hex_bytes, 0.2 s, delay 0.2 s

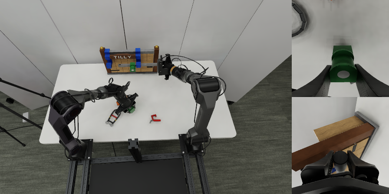R 92 787 665, -51 44 74, 2 86 -50, 26. L -93 867 381, 27 96 -4, 71 -17 68, 36. Camera 936, 0 88 47, 100 0 0

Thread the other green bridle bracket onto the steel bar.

800800800800800800C5A9AA8417CB6829FD9BDAC4
